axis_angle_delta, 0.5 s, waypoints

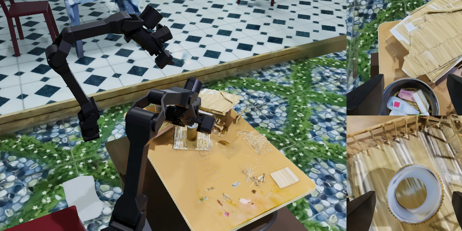R 360 56 66, 36 31 -88, 65 -76 0, 60. L 351 248 270, 69 2 -73, -7 -99 -9, 50. Camera -88 -734 839, 33 71 -62, 91 -42 0

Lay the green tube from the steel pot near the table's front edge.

right position: -3.7 -9.3 7.7; rotation: 0.21 -0.24 -0.95 7.2; gripper: 6.0
left position: -0.7 -0.6 -3.1; rotation: 0.54 0.60 -0.59 30.7; gripper: 3.0
